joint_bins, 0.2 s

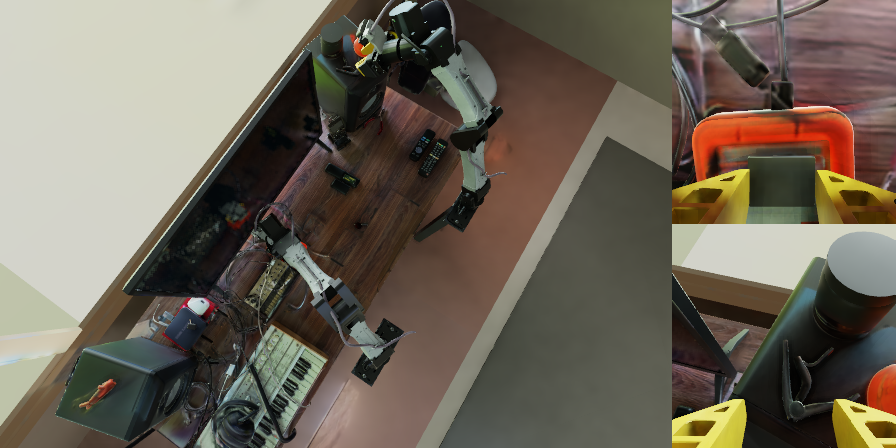R joints -11 122 149 -69 -18 -18, 523 -362 371, 76 18 -62, 25 -97 3, 42. L joints -16 130 99 -42 -6 -18, 490 192 35, 32 3 -95, 6 -100 -1, 30. Camera 221 236 1251, 11 -17 -98, -83 -55 0

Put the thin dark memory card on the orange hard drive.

128 128 128 128 128 128 113 128 128 127 129 128 127 125
